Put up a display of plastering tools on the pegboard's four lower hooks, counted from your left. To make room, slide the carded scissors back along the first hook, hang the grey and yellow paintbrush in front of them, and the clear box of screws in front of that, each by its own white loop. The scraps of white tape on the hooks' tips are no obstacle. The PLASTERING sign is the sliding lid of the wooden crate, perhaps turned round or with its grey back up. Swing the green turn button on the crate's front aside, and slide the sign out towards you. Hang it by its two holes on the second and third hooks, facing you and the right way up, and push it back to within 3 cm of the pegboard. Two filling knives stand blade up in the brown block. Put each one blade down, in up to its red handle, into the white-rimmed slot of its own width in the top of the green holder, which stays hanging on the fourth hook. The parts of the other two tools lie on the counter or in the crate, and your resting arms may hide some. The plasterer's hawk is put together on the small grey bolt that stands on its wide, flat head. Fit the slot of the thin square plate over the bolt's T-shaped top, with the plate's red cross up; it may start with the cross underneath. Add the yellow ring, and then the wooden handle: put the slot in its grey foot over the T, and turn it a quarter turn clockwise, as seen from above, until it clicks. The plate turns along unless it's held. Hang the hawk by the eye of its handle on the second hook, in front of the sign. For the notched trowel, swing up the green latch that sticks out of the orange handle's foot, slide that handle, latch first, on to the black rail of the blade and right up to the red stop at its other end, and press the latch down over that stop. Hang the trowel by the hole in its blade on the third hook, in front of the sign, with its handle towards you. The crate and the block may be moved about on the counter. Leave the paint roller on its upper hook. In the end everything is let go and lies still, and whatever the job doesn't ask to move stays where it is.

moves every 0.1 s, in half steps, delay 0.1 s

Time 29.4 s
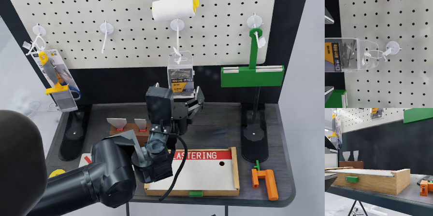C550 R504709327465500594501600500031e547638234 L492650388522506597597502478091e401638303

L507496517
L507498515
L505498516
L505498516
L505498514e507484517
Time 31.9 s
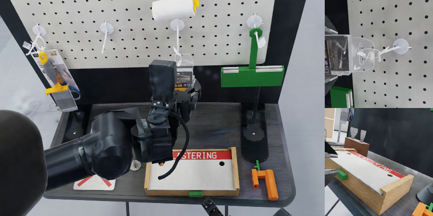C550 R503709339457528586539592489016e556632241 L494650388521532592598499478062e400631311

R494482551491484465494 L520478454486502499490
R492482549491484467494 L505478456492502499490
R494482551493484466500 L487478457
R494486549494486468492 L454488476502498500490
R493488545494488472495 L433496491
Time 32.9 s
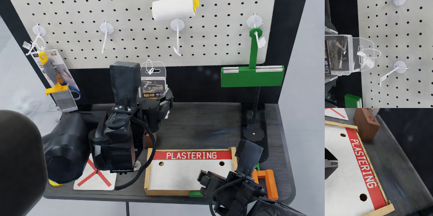C550 R501707357463562569580559490000e560627258 L478644377521539590598498478062e384632310

R496494530497494484500 L444500502
R494500531494492478500 L436496503502500500490
R493494541496490478500 L420496506
R495494533499494486500 L444498504e456504475
R498496530497494484500 L444498506e458504473
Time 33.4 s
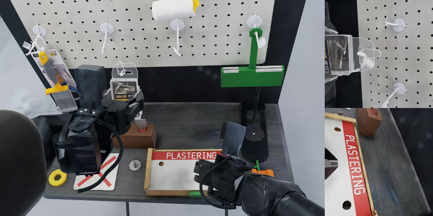C550 R499707365469572563589544493000e557627268 L461643378520538590598499479062e368630307

R496500530492492479500 L436498505502498500490
R493494541494490478500 L420500508
R495492533499492486500 L444498506
R498496530497494484500 L444498508
R499500532494492478500 L437496511
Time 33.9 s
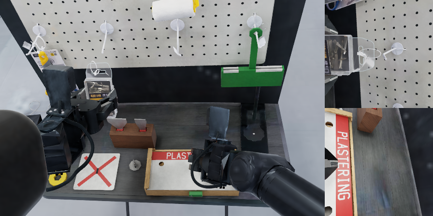C550 R498708371477579557595530497000e553626277 L447643380519537591598499480062e356628302

R493494543494490478500 L421496516502496502490
R497494532497494484500 L443496511
R498494530499494484500 L447498510
R498498528497492482500 L437496515
R495496537494492480500 L421494520
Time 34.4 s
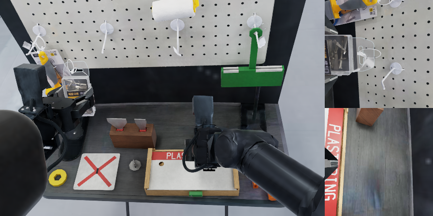C550 R498709377486584552599516501000e547625286 L434642382519536591598499480062e346623297

R498494528497494484500 L443496515502498500490e468484472
R498494524499496488500 L447498512e472486472
R502498520497496488500 L447500510502498500490
R500498520497496490500 L443498513
R502496520499496490500 L453498512
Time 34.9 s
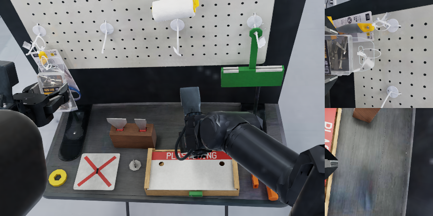C550 R496709383494588547600504506000e540623295 L418641386518535592598499481062e336617291

R503496512500498494500 L469500508
R500496506 L474500506
R502498504 L478498506
R502498504 L477498508
R500498502 L480498506
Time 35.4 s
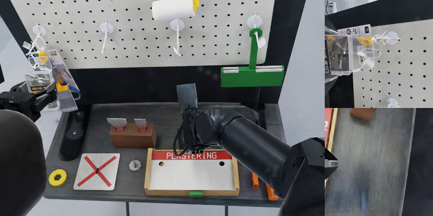C550 R496709384496589546600501507000e538622297 L411641388518535592598500481062e332614288

R500496502 L484498503
L484498503
L484498505
L486498505
L492498503
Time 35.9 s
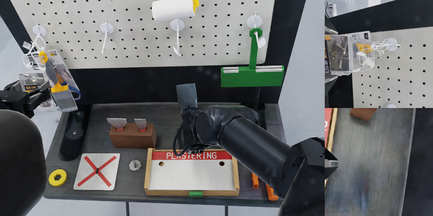C550 R496708384496589546600501507000e538622297 L407641389517535592598500482062e330612287

hold
hold
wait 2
R502516502 L499504508496500502490
R502532502 L495512514490500503490
R500532500 L497508518494500500490
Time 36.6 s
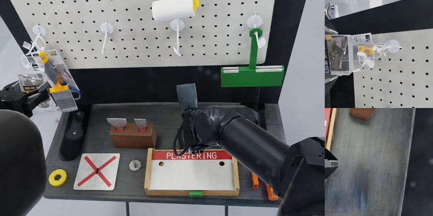C550 R497710385496588547600501507000e537622297 L406642390517537591598500482062e330611287

R500526496 L499502518
R500520496 L501506516
R500518496 L501508516
R499514488 L502508520506500500490
R499510482 L502508522512500499490
